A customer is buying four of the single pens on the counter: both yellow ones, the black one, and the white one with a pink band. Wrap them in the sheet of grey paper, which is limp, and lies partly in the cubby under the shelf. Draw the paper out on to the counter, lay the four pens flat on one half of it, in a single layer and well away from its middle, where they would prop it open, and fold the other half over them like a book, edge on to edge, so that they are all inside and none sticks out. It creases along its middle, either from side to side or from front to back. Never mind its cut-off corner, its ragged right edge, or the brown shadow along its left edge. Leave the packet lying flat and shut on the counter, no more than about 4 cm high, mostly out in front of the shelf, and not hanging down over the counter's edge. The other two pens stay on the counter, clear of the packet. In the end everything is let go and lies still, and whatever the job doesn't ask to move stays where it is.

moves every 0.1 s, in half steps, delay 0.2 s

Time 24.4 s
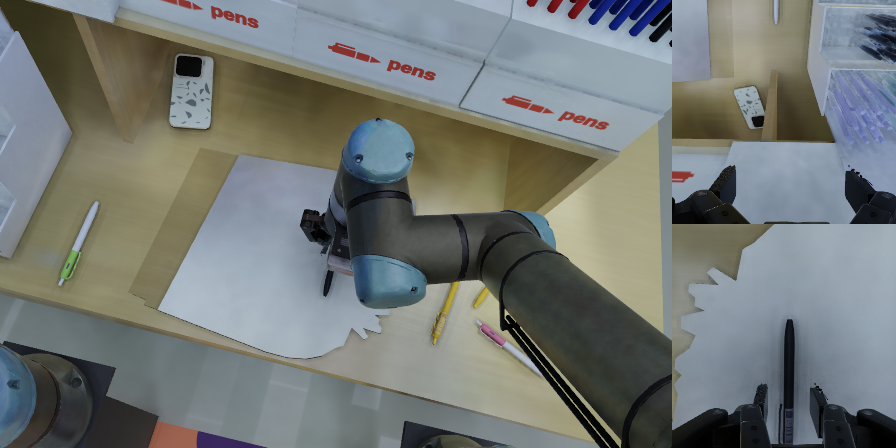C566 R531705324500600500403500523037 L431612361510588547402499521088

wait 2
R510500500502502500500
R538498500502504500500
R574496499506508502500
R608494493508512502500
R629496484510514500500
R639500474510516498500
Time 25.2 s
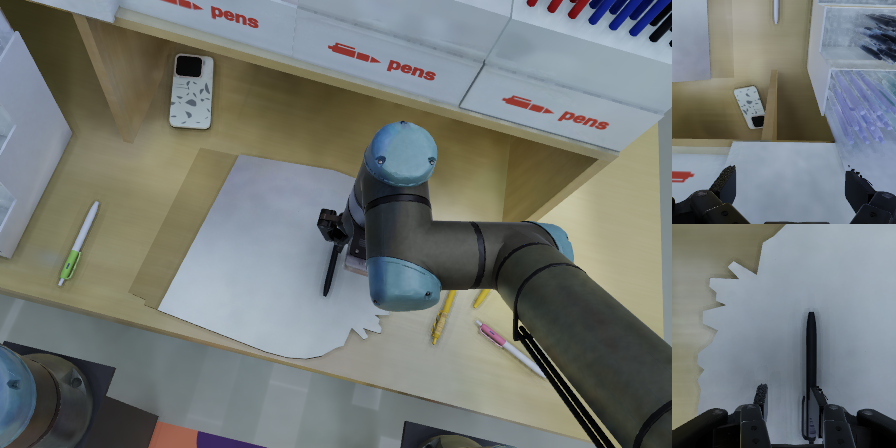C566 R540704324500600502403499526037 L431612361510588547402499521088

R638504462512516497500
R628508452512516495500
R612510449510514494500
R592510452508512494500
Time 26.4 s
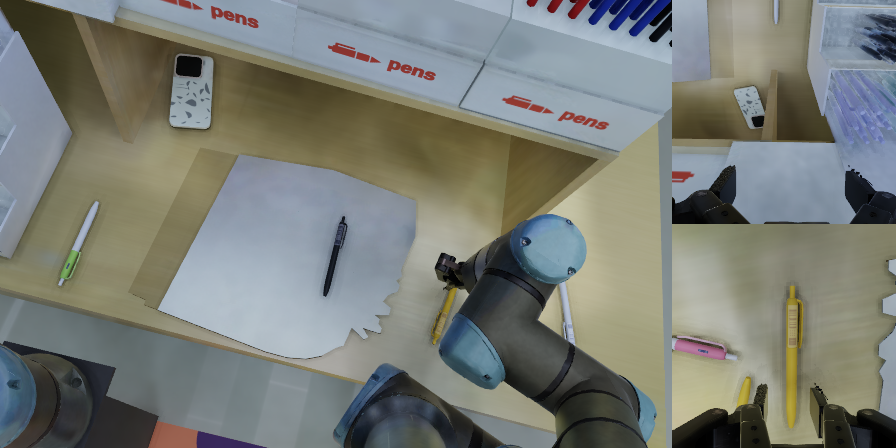C566 R581706310506599514410500543037 L431612361510588547402499521088

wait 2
R496510492494500502500
R493518486488500505500
R491524480484498507500
R493520482484498507500
R493516486488498505500
R496516490490500504500
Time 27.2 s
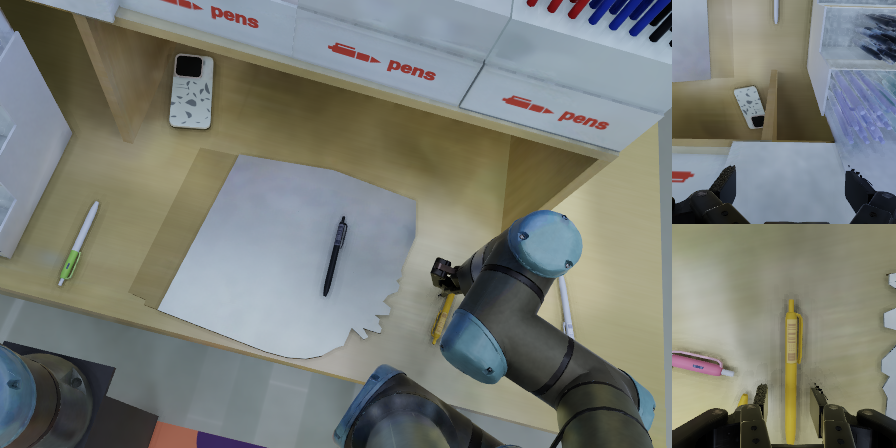C566 R580710307502600506409500542037 L431612361510588547402499521088

R498516492494500502500
R500514494494500502500
R500508498
R500506500
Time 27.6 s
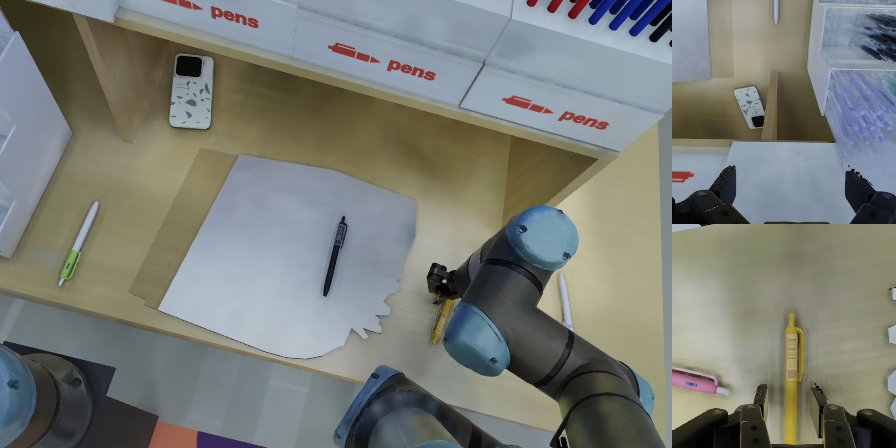C566 R579713306500600501409500542037 L431612361510588547402499521088

R502502502500500500463
R502502502500500500463
R502500500500500500466
R500500500500500500483
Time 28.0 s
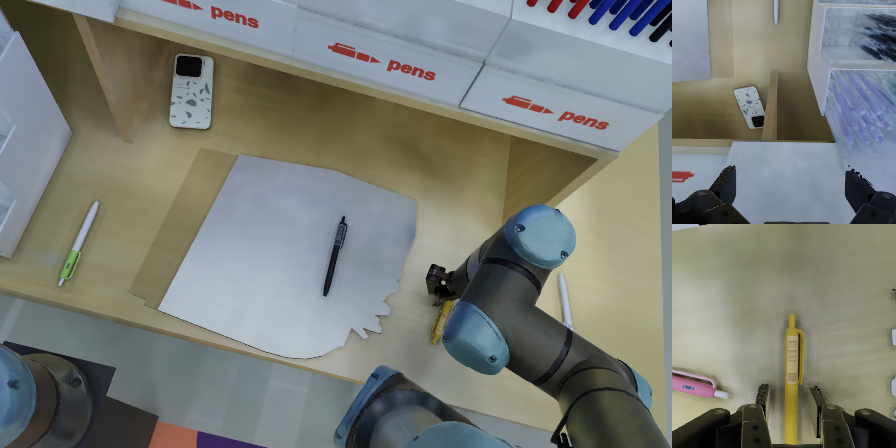C566 R579714306500600500409500542018 L431612361510588547402499521088

R500500500500500500492
R500500500500500500491
R500500500500500500491
hold
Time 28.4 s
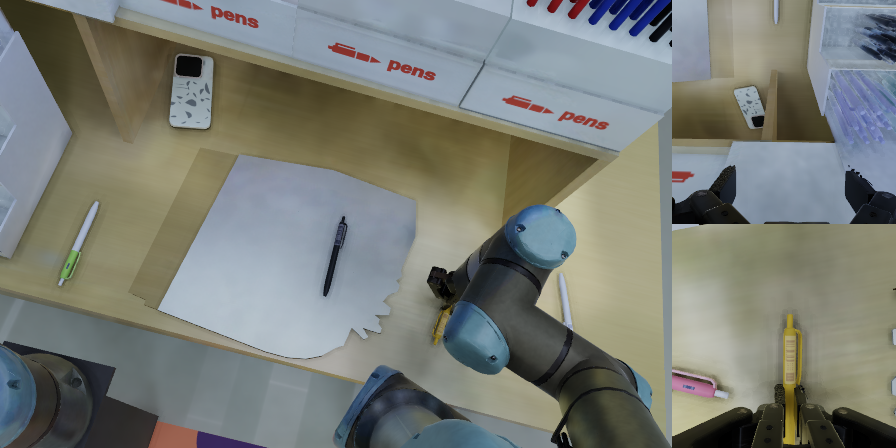C566 R579714306500600500409500542009 L431612361510588547402499521088

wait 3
R500468500
R500438500
R502442504
R502476502
hold
hold
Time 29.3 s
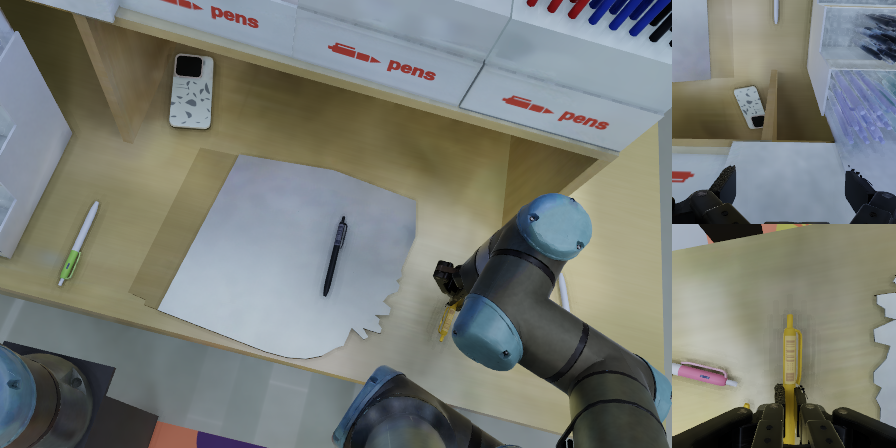C566 R579706305500600499409500542009 L431612361510588547402499521088

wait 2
R494498506
R475496521500496500491
R448492542502490500491
R416490558502484500491
R391492565500482500491
R369496562500482500491
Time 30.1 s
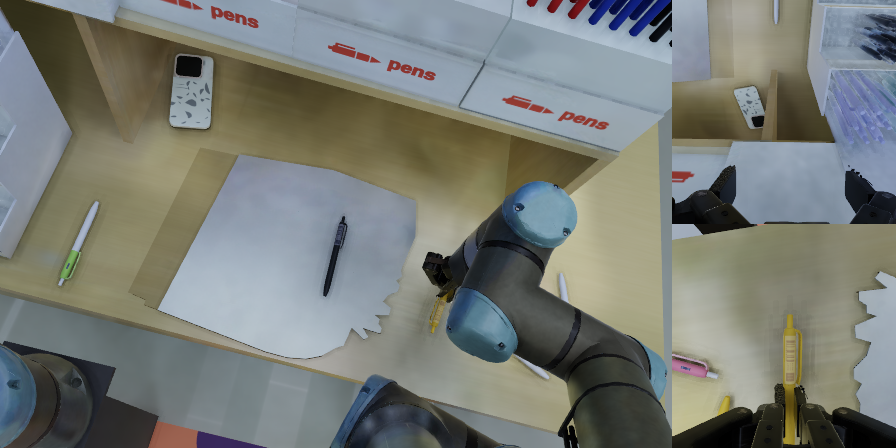C566 R573705310500600500408500538009 L431612361510588547402499521088

R360500554500482500491
R364502538500484500491
R383504525500488500491
R422504511500492500491
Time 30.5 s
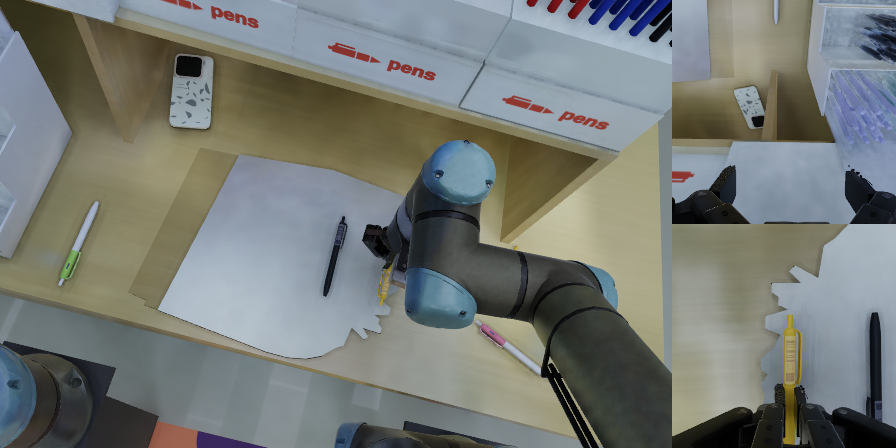C566 R547705322500600500403500526009 L431612361510588547402499521088

R464502506
R492500502
hold
hold
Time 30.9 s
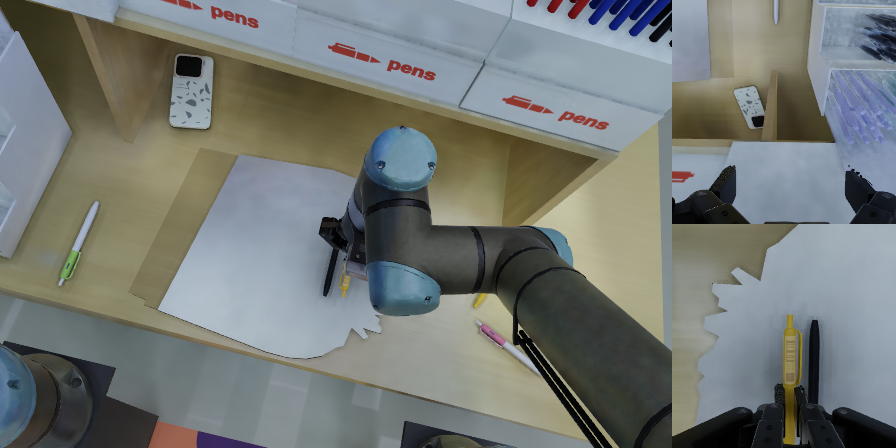C566 R537705323500600500403500523009 L431612361510588547402499521088

hold
R500512502
R500524500
R500534500
R500534498
R500526498
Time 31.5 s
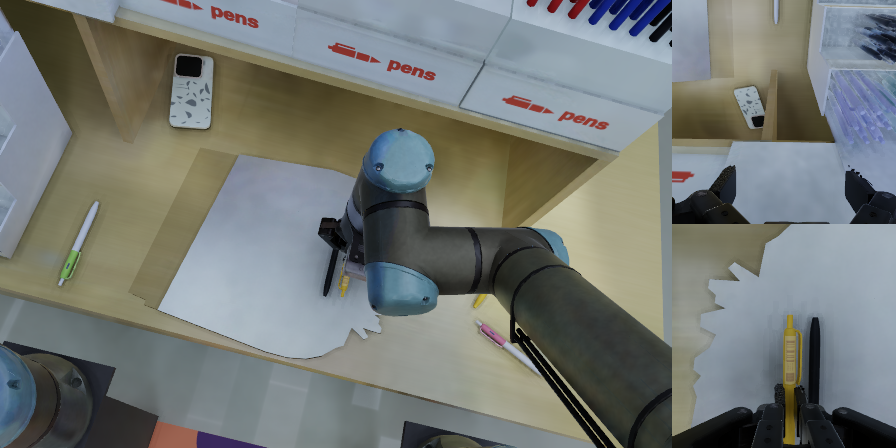C566 R537708323500600500403500523009 L431612361510588547402499521088

R500518496
R500512498
R500508498500500500514
R500506498500500500509
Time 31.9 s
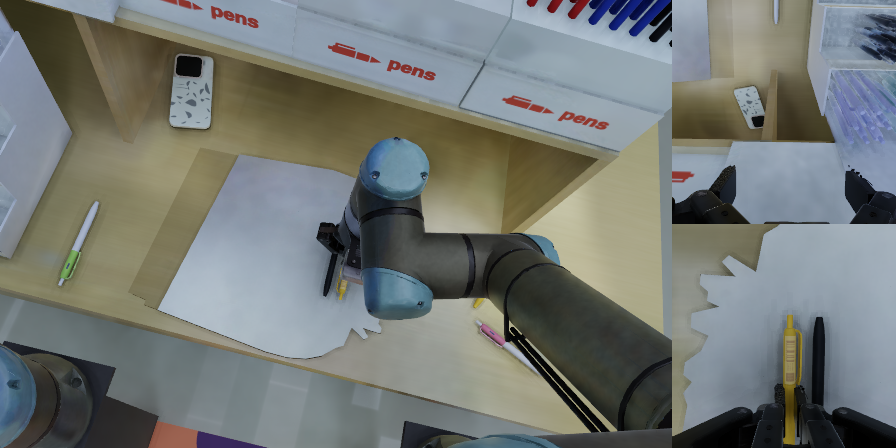C566 R537712323500600500403500523009 L431612361510588547402499521088

R500502496500500500509
hold
R500484498
R500468498
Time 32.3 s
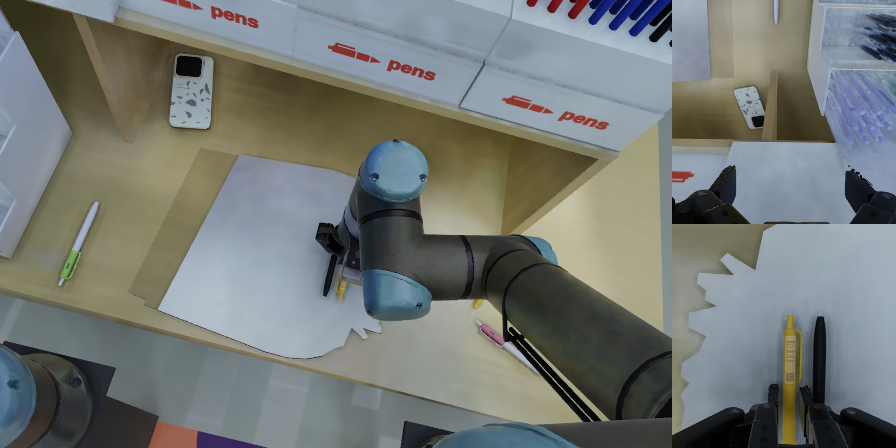C566 R537713323500600500403500523019 L431612361510588547402499521088

R495450482500500500519
R490446462500500500519
R491462468500500500517
R495484484
